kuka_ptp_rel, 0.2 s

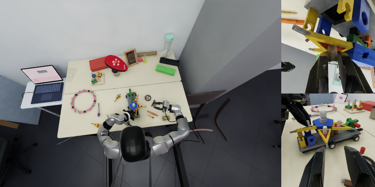R joints -41 -73 68 26 86 -35 72, 286 -161 122, 27 95 -13, 96 -28 0, 27. L joints -44 37 -25 -29 67 -65 -57, 256 8 96, 45 -56 -70, 60 77 -23, 12. Camera 45 -41 994, 38 -2 -93, -9 -100 -2

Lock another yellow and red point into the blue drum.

R: GRIP(26.5)
L: PTP_REL {A1 -9.72, A2 -1.21, A3 -9.11, A4 3.69, A5 -10.69, A6 3.66, A7 -13.44}
L: GRIP(0.0)
